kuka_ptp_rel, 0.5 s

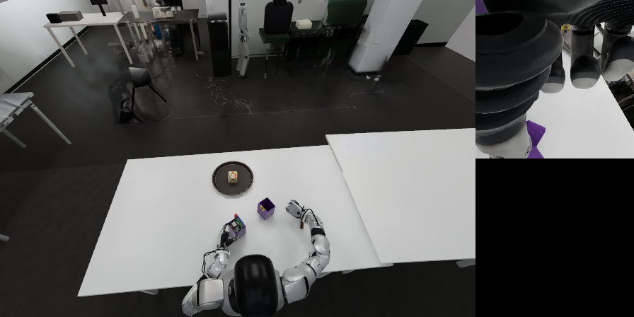R joints -40 -60 56 49 -85 -20 -41, 389 -286 35, 55 -33 -77, -50 -86 1, 35, tips -8 -77 132, -9 -125 132, 4 -79 86, 19 -84 84, 33 -87 74. L joints 10 30 -38 -33 -7 38 37, 272 64 60, 48 -78 -39, 85 53 -1, 69, tips -18 59 138, -20 143 132, -1 79 85, 14 83 83, 28 83 77. Camera -73 42 1062, 64 -2 -77, -6 -100 -2

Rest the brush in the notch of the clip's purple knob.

R: PTP_REL {A1 16.47, A2 -16.77, A3 -2.60, A4 -19.30, A5 2.73, A6 9.46, A7 -5.77}
R: GRIP(39.7)
L: PTP_REL {A1 -0.20, A2 -0.15, A3 -0.02, A4 0.14, A5 -0.02, A6 0.11, A7 -0.01}
L: GRIP(27.2)
